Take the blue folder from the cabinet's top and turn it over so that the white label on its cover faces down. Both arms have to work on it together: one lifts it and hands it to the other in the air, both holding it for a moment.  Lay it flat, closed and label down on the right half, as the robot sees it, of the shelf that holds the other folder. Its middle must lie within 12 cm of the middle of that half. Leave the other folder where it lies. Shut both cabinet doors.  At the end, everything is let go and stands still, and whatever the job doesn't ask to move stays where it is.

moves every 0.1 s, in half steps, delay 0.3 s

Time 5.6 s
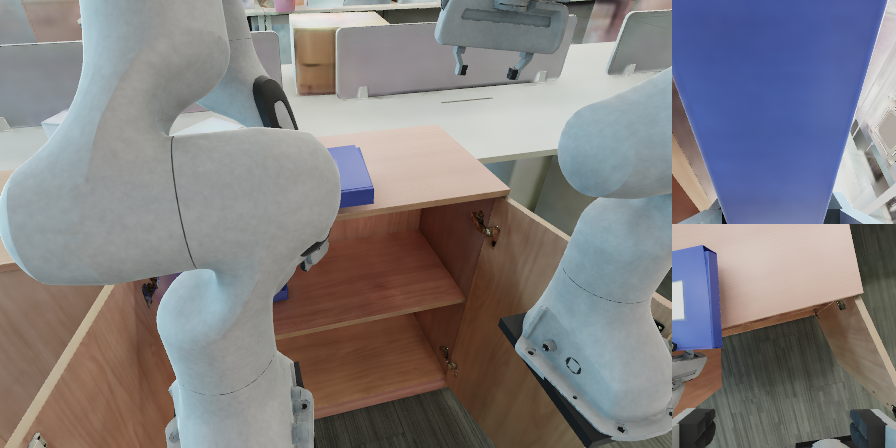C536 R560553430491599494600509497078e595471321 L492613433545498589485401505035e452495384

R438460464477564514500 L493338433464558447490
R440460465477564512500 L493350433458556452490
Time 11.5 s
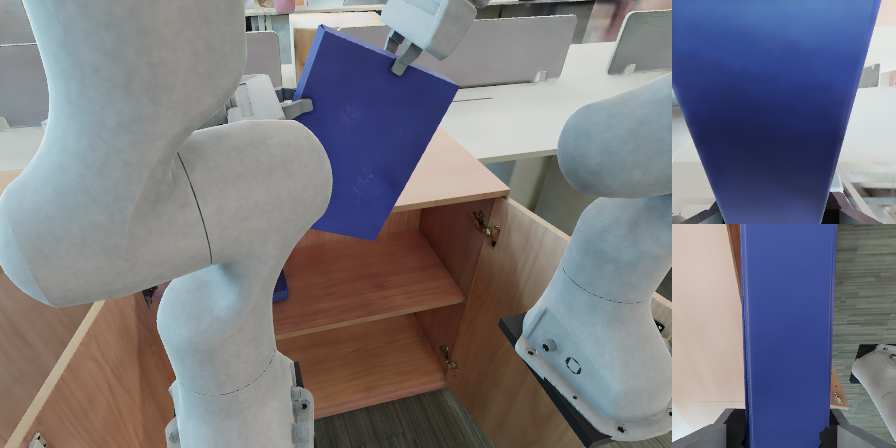C536 R517544411450586489522501402035e591476309 L487553404596488524476500597035e465464326

R489508496 L503492505
R489508495496496499490 L503494505
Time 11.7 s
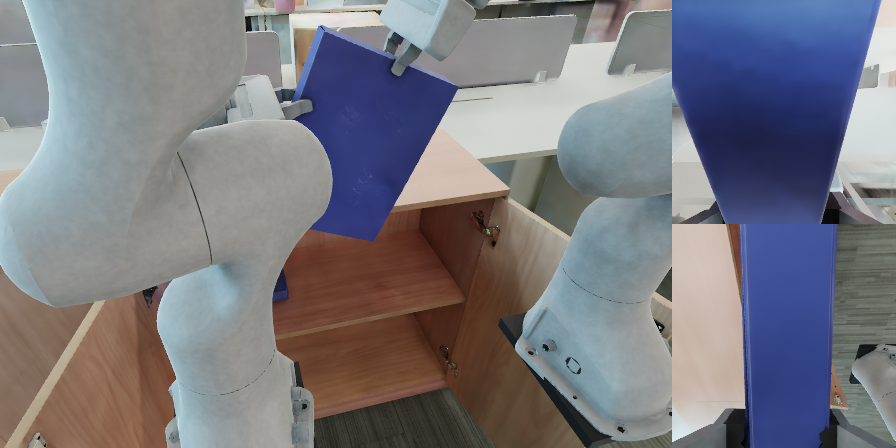C536 R517545411450586489522501402035e590476310 L487553404596488524476500597035e465464327

R489510495496496499490 L503494503
R489510495496496499490 L503494503
R489510495496496499490 L503494503
R489510495496496499490 L503494503
R489510495496496499490 L503494503
R489510495496496499490 L496496501500500500540
R490510493496496499490 L488496498500500500540
R490510493496496499490 L459500489500500500540
R494504500 L435512472497504501521
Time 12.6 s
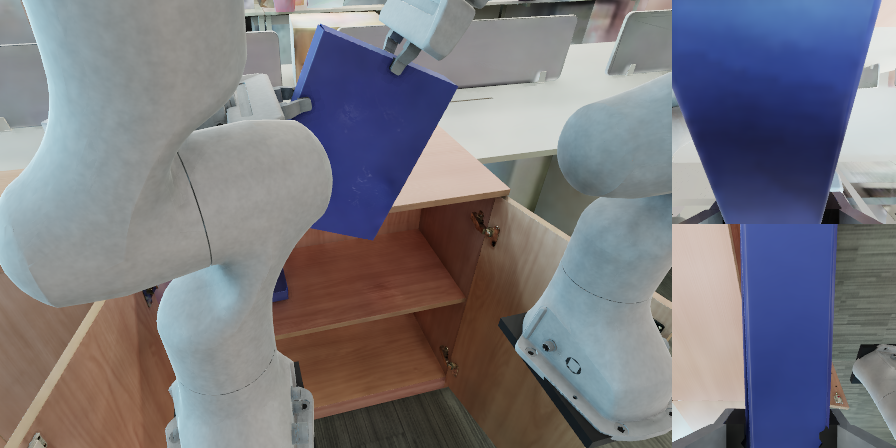C536 R517544412449586490522501402035e590476310 L487553405596488524476500597035e465464327

R506516508498490493490 L412520458497506501500
R515536507498478485490 L396526451497508501500
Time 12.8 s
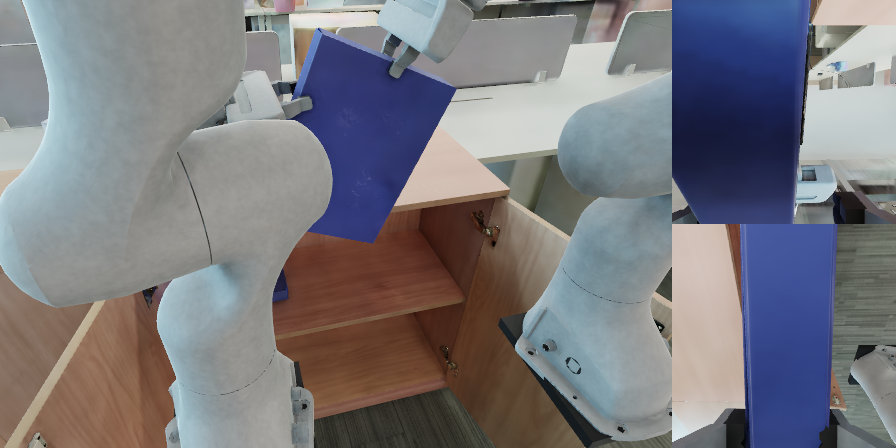C536 R516546410450586488524500403035e591476310 L486552407596487526474499596066e465464326

R522578503497454470490 L391552445481502500500
R525610499494436458490 L394576438465496499500
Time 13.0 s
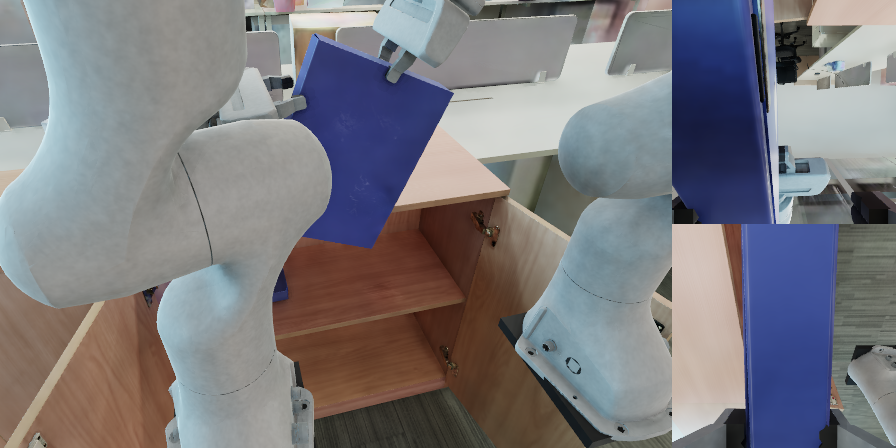C536 R515547410451586486525499403035e591475312 L482551407595487527472499596077e464464327

R523632499489426453490 L400594431450492499500
R516638501486420452490 L405602429444490499500
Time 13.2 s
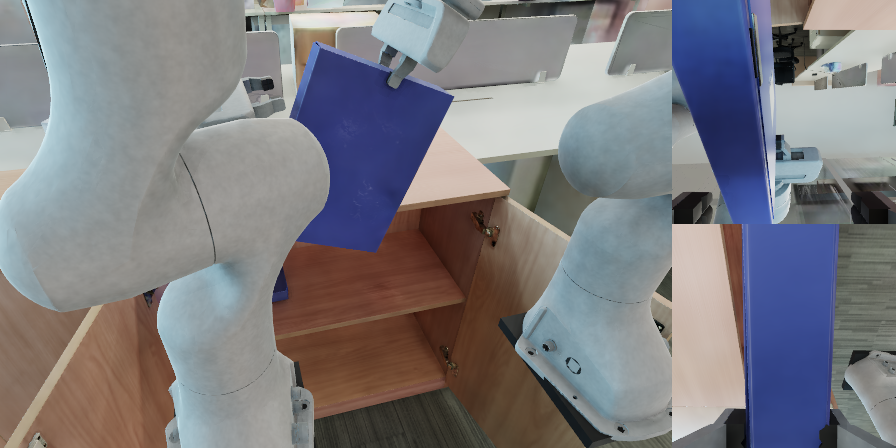C536 R516550409455588484530498404035e590474314 L474551405595488529471500596077e461465328

R515640505485418454490 L405602427441488501500
R514640509486416456490 L408600425441488503500
